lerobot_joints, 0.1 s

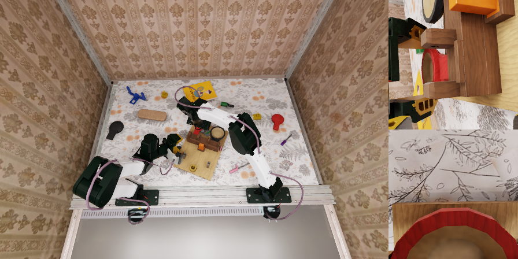R joints 46 133 112 -61 19 66, 376 1 53, 32 -13 -94, -37 -93 1, 68. L joints -25 74 10 38 29 92, 244 105 86, 50 -77 -40, -39 21 -90, 57. Camera -169 16 958, 49 2 -87, -1 -100 -3
{"right_j1.pos": 45.5, "right_j2.pos": 132.7, "right_j3.pos": 111.9, "right_j4.pos": -60.8, "right_j5.pos": 18.8, "right_j6.pos": 65.7, "right_grip.pos": 73, "left_j1.pos": -24.8, "left_j2.pos": 74.2, "left_j3.pos": 10.2, "left_j4.pos": 37.6, "left_j5.pos": 29.2, "left_j6.pos": 92.1, "left_grip.pos": 62}

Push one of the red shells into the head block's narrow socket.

{"right_j1.pos": 45.9, "right_j2.pos": 132.6, "right_j3.pos": 111.5, "right_j4.pos": -60.8, "right_j5.pos": 18.9, "right_j6.pos": 66.6, "right_grip.pos": 69, "left_j1.pos": -24.8, "left_j2.pos": 74.2, "left_j3.pos": 10.2, "left_j4.pos": 37.6, "left_j5.pos": 29.2, "left_j6.pos": 92.1, "left_grip.pos": 63}
